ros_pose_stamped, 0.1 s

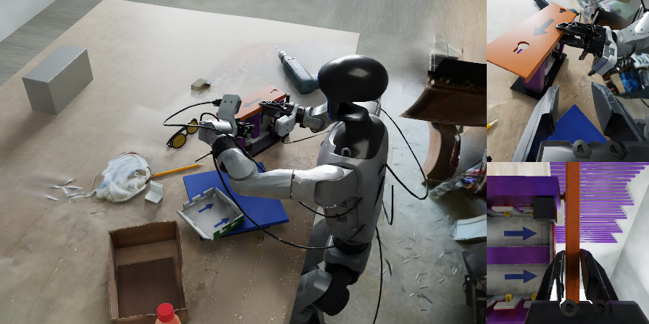R 304 -246 157, 100 7 2, -2 0 100, 16. L 299 -108 179, -22 -85 -48, -96 11 26, 36. Camera -112 938 1047, 28 -70 -66, -93 -38 0
right_pose: {position: {x: 0.3045, y: -0.2461, z: 0.1566}, orientation: {x: 0.477, y: 0.510, z: 0.522, w: 0.489}}
right_gripper: {position: 0.0159}
left_pose: {position: {x: 0.2988, y: -0.1077, z: 0.1792}, orientation: {x: 0.620, y: -0.594, z: 0.249, w: 0.448}}
left_gripper: {position: 0.0365}

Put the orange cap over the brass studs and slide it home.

right_pose: {position: {x: 0.3000, y: -0.2424, z: 0.1511}, orientation: {x: 0.476, y: 0.520, z: 0.524, w: 0.479}}
right_gripper: {position: 0.0000}
left_pose: {position: {x: 0.2988, y: -0.1075, z: 0.1792}, orientation: {x: 0.620, y: -0.594, z: 0.249, w: 0.448}}
left_gripper: {position: 0.0362}
